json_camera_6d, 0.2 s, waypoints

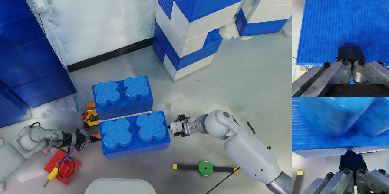R 100 135 1176, -55 13 83, -16 -99 5, 0. L -206 191 1149, 72 13 68, -22 -89 40, 0. Camera 1570, 2 -40 -92
{"right": {"position": [0.100, 0.135, 1.176], "rotation": [-0.820, 0.105, -0.563, -0.163, -0.985, 0.052], "gripper": 0.000}, "left": {"position": [-0.206, 0.191, 1.149], "rotation": [-0.659, 0.433, 0.615, -0.215, -0.892, 0.398], "gripper": 0.000}}

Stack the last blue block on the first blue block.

{"right": {"position": [0.083, 0.091, 1.143], "rotation": [-0.803, 0.123, -0.584, -0.180, -0.983, 0.041], "gripper": 0.000}, "left": {"position": [-0.206, 0.143, 1.115], "rotation": [-0.648, 0.420, 0.635, -0.205, -0.899, 0.386], "gripper": 0.000}}
